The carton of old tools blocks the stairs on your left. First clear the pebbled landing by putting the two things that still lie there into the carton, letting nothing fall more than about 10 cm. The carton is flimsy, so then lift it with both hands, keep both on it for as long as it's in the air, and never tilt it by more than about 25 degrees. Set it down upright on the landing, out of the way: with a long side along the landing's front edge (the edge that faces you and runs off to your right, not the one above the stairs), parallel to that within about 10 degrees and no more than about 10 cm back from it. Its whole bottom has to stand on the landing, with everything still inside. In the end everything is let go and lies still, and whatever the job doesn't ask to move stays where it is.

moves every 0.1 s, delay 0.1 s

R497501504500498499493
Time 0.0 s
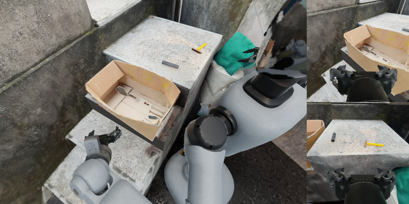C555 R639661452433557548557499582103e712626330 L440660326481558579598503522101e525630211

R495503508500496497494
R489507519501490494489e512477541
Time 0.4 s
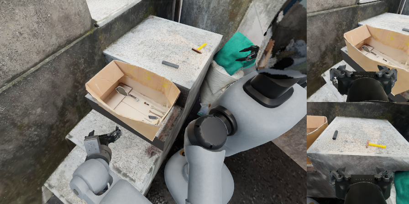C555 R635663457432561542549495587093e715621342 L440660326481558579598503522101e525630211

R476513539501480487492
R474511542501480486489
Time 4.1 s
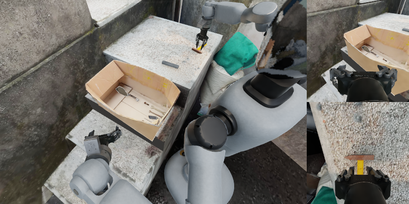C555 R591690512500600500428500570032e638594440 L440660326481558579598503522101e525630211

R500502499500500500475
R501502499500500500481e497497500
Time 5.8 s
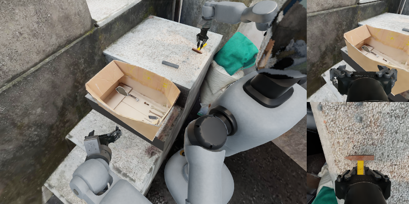C555 R591689511501600499429501570020e638592440 L440660326481558579598503522101e525630211

R467471479499503504490e496477494
R458470471498504505490e495474493
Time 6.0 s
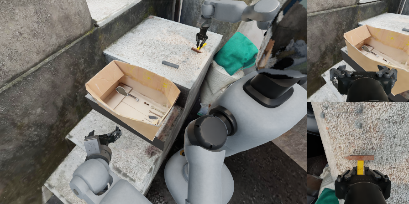C555 R587685508499600498430501572020e638589439 L440660326481558579598503522101e525630211

R454471465498503505490
R453473463498503505490
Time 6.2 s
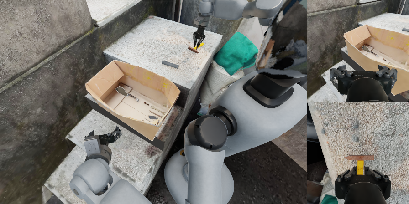C555 R578680501496600496433500574020e637584438 L440660326481558579598503522101e525630211

R450473461498503505490
R448472460498503506490
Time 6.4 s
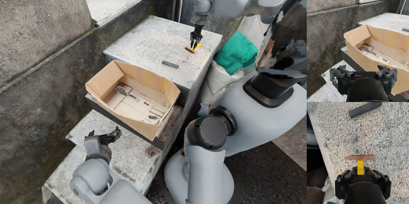C555 R567675491493600494436500577020e636581436 L440660326481558579598503522101e525630211

R450473459498503506490
R451474458498504506490e490479491
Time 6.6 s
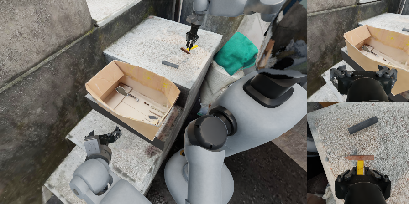C555 R558671483489599492439499579020e635577435 L440660326481558579598503522101e525630211

R450476457498504506490e488479491
R454477458498504505490
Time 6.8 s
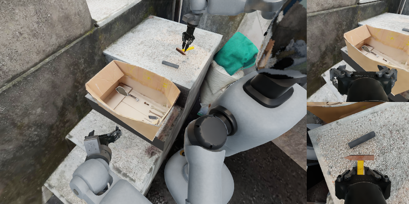C555 R550667476485598491441498581020e633575434 L440660326481558579598503522101e525630211

R454479457498504506490
R452478456498503506490
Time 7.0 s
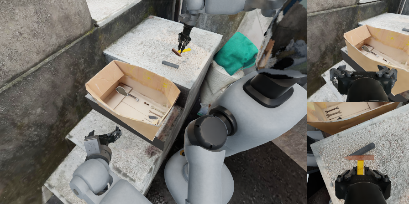C555 R541664468482598490445498583020e631572433 L440660326481558579598503522101e525630211

R452479454498503506490
R451480455498504506490e483485491
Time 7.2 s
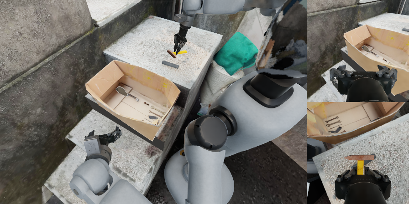C555 R532661459478597489448498585020e629571432 L440660326481558579598503522101e525630211

R452482453498504506490e480483490
R455483455499504505490
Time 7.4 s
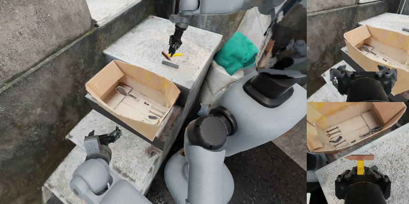C555 R522658449473596488451498587020e625568431 L440660326481558579598503522101e525630211

R455485453498504506490
R453486452497505507490
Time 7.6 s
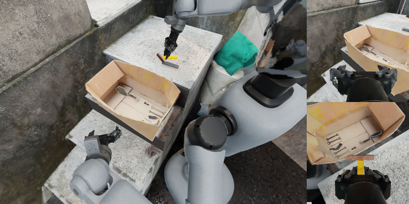C555 R513655441470595488455497589020e621566429 L440660326481558579598503522101e525630211

R454493450496505506490e469476478
R457497454498505504490e466476476
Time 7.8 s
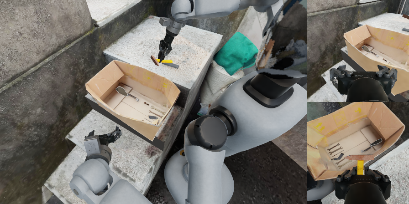C555 R503654430464592486460499591020e616564427 L440660326481558579598503522101e525630211

R460507458499506504490
R462515459498506504490
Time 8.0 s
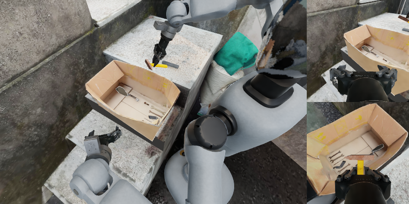C555 R494654421461591486464499593020e609560423 L440660326481558579598503522101e525630211

R468530460496506504490
R473540464496506503490e470513497
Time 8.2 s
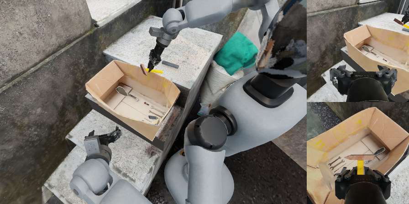C555 R487659414458590487469499595020e604562422 L440660326481558579598503522101e525630211

R482551471496507502490e471516498
R487556479498507501490
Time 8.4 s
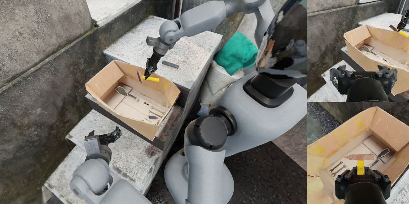C555 R482668407455588487475502597020e598565423 L440660326481558579598503522101e525630211

R493561483497507499490
R495562483497508499490
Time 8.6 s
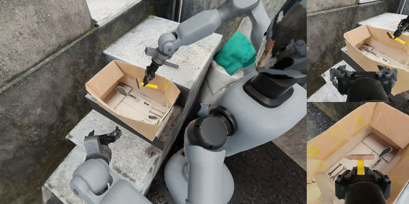C555 R480681404455588488480503598020e593570423 L440660326481558579598503522101e525630211

R496561485497508499490
R497562486497508498490e484552511
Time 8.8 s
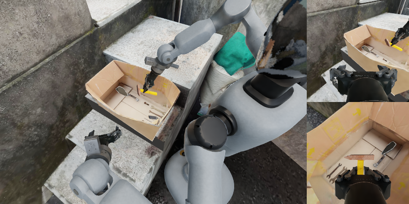C555 R480694402455589490486505599020e588578424 L440660326481558579598503522101e525630211

R496558488498508498490e487556510
R494553487498508499490
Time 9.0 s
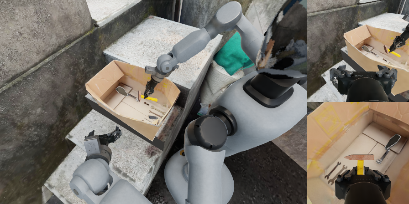C555 R480707399457590491492506600020e585588426 L440660326481558579598503522101e525630211

R492544488499507499490
R493539489499506499490
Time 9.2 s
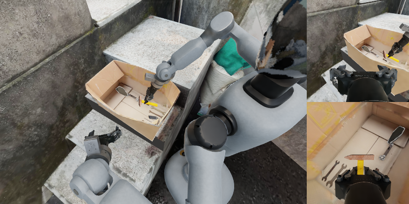C555 R480718397458590494497506600020e583599428 L440660326481558579598503522101e525630211

R492530491499505500490
R493525493499504499490
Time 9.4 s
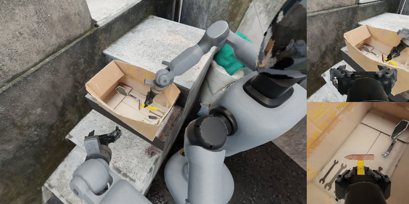C555 R480726395459591495501506600020e582610428 L440660326481558579598503522101e525630211

R493514495499503500490
R493507498499503501490
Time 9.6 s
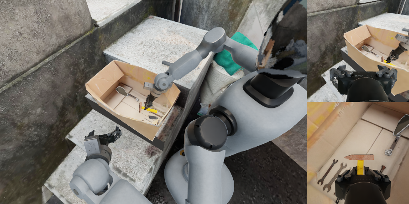C555 R480732394460592496503506600020e582617428 L440660326481558579598503522101e525630211

R493501500499502501520
R494499501499501501520
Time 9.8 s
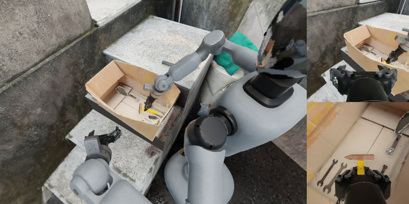C555 R479733393460592496504506600021e582620428 L440660326481558579598503522101e525630211

R495497502500500501517
R497497502500501501505
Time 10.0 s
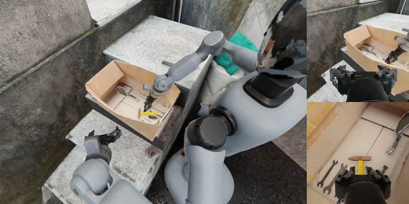C555 R479733394460591496504507600036e582621428 L440660326481558579598503522101e525630211

R497497501
R497497500
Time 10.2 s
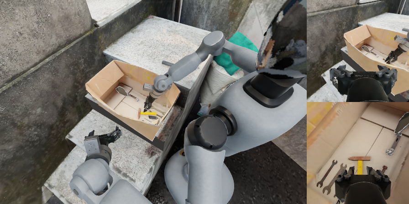C555 R479733394460591496505506600038e582621428 L440660326481558579598503522101e525630211

R497498500
R497498501
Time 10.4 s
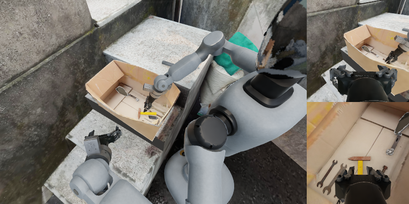C555 R479733394460591496505506600038e582621428 L440660326481558579598503522101e525630211

R498498501
R498498501
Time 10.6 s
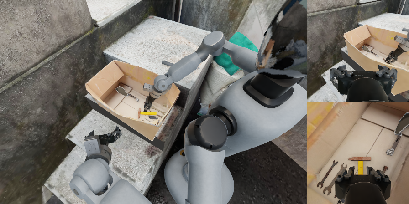C555 R478733393459591496505507600038e582621428 L440660326481558579598503522101e525630211

R498498501
R498498501
R498498501
R498499502
R499500502
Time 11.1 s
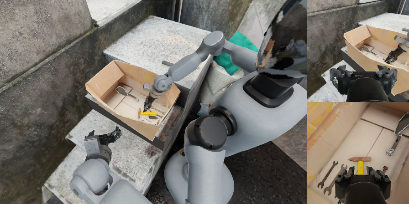C555 R478733393459591496505507600038e582621428 L440660326481558579598503522101e525630211

hold
R500494503
R501488505
R504472510501502500500e503467504
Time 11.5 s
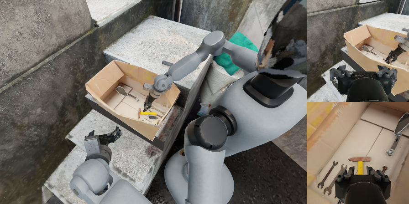C555 R478732394459591496506507600038e583620428 L440660326481558579598503522101e525630211

R507460514502503501500e506456506
R508448521503503502506
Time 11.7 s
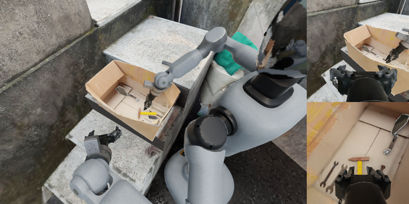C555 R479726396459591496508508599038e584614429 L440660326481558579598503522101e525630211

R513445522502503501506
R513441522502503502506
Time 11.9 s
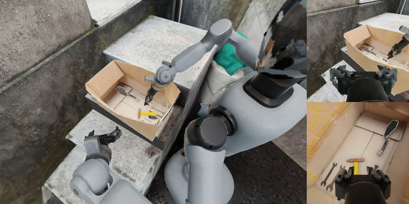C555 R482716400458591499511506599041e588605431 L440660326481558579598503522101e525630211

R514441521502503502500
R517443522502504502500e530454503
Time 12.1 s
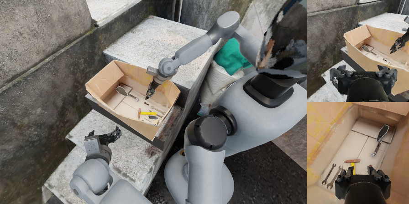C555 R485701406457590501514505599045e595596433 L440660326481558579598503522101e525630211

R518444524502504502500e531452500
R521447529502504502505
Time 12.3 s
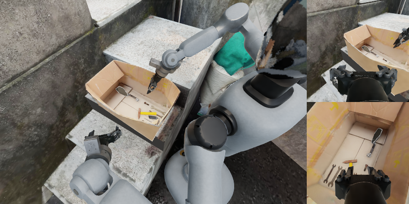C555 R488693409456590503517505599045e600589434 L440660326481558579598503522101e525630211

R525450530502505502500
R529456532502506501505e539461494
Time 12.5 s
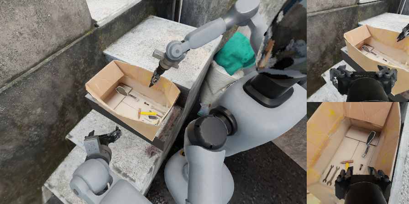C555 R492683415455589505520504598048e607581434 L440660326481558579598503522101e525630211

R531461533502506501500e538459489
R537473541502506500500
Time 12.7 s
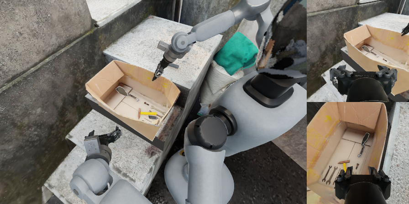C555 R498674421454589508524504597050e615575433 L440660326481558579598503522101e525630211

R541484543501507499500
R544496543501507498500e536483492
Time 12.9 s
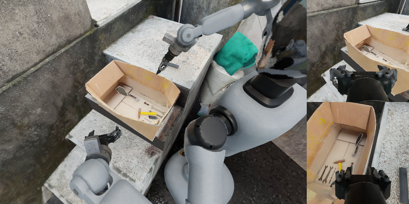C555 R505669429455589511529503596051e623570432 L440660326481558579598503522101e525630211

R545502542501506498500e531482490
R546507545501506497505
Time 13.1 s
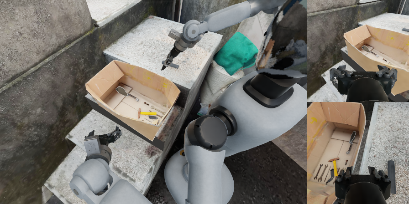C555 R514668438456589513533503594051e631567431 L440660326481558579598503522101e525630211

R546511545500507496505
R541511539500506497500e520494494
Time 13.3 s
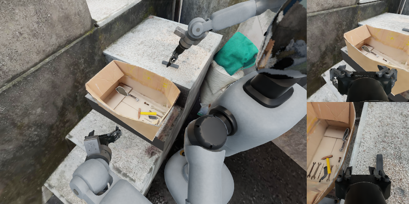C555 R523670446459590515537501593054e637566429 L440660326481558579598503522101e525630211

R536509535500506498500e514489491
R526505526501504498500
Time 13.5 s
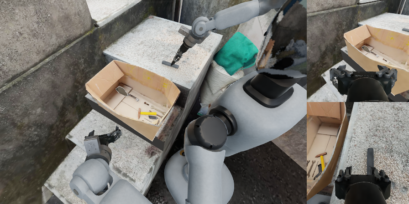C555 R531673453461591516540502591055e641566429 L440660326481558579598503522101e525630211

R517503518501503498500
R507500508e496490494
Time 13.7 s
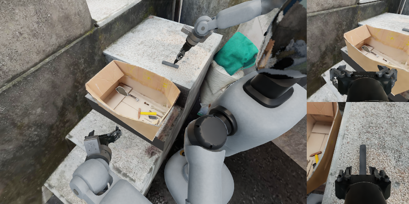C555 R536674458463591517543501590055e643564428 L440660326481558579598503522101e525630211

R503499504e495490494
R501498503
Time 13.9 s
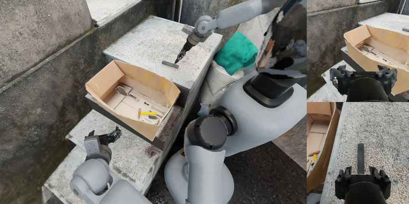C555 R537674459463591517544500590055e643563427 L440660326481558579598503522101e525630211

hold
hold
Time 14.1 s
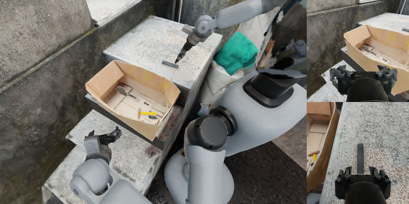C555 R537674459464591518544500590055e642562426 L440660326481558579598503522101e525630211

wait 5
R497504501
R494508503
R488519505499502500500e472495500
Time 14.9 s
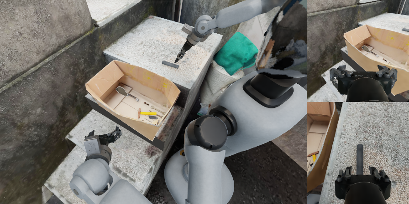C555 R537675460464591518544500590055e640562426 L440660326481558579598503522101e525630211

R484525507e463496500
R488525508501502499500
